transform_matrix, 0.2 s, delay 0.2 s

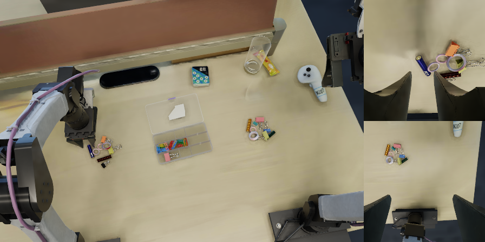R 272 -359 317, 44 -1 -90, -3 -100 0, 87. L 316 279 39, 1 1 -100, -9 -100 -1, 31. Camera 3 43 868, 38 -6 -92, -16 -99 0
right matrix: 0.896 -0.030 0.444 0.272 -0.028 -1.000 -0.009 -0.359 0.444 -0.004 -0.896 0.317; gripper: 0.087
left matrix: 0.996 -0.085 0.015 0.316 -0.085 -0.996 0.009 0.279 0.014 -0.010 -1.000 0.039; gripper: 0.031

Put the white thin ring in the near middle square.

right matrix: 0.895 -0.029 0.444 0.272 -0.028 -1.000 -0.010 -0.359 0.444 -0.004 -0.896 0.317
left matrix: 0.874 -0.486 0.010 0.314 -0.486 -0.874 0.006 0.269 0.006 -0.011 -1.000 0.048; gripper: 0.032
